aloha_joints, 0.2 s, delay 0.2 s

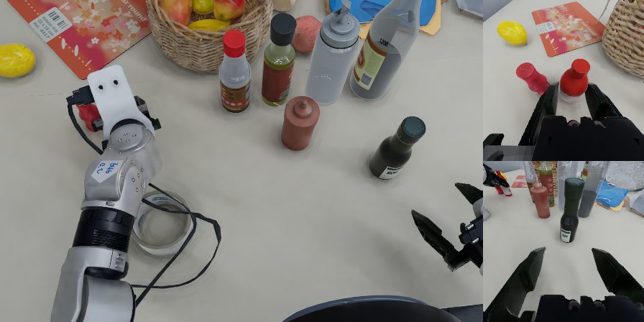R joints -2 -100 55 -22 73 -41 -4, 245 -221 81, 83 35 -43, 39 -92 0, 69. L joints -62 32 -24 38 -60 33 35, 464 197 46, 78 22 -59, 26 -97 -2, 35. Camera 99 58 668, 37 -4 -93, -12 -99 0
[-1.083, 0.554, -0.425, 0.666, -1.045, 0.571, 0.608, 0.43, -0.037, -1.743, 0.956, -0.383, 1.281, -0.711, -0.074, 0.85]

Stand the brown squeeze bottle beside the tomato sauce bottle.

[-1.079, 0.553, -0.424, 0.659, -1.045, 0.571, 0.611, 0.52, -0.037, -1.743, 0.956, -0.383, 1.281, -0.711, -0.074, 0.86]
